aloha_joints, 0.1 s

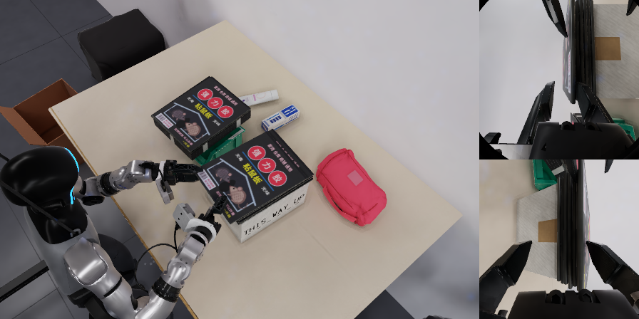R joints -21 -44 -9 -23 -23 1 57, 335 -140 149, 75 52 -40, 48 -1 88, 82. L joints -36 6 -23 -22 74 3 -35, 343 -39 187, 80 -60 -1, 0 2 -100, 32. Camera 90 -581 1151, 32 45 -84, 82 -58 0
[-0.622, 0.109, -0.408, -0.379, 1.288, 0.054, -0.608, 0.40, -0.375, -0.772, -0.152, -0.410, -0.404, 0.009, 0.996, 1.00]

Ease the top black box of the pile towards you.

[-0.621, 0.113, -0.400, -0.378, 1.272, 0.048, -0.604, 0.39, -0.254, -0.768, -0.218, -0.575, -0.380, 0.068, 1.040, 1.00]
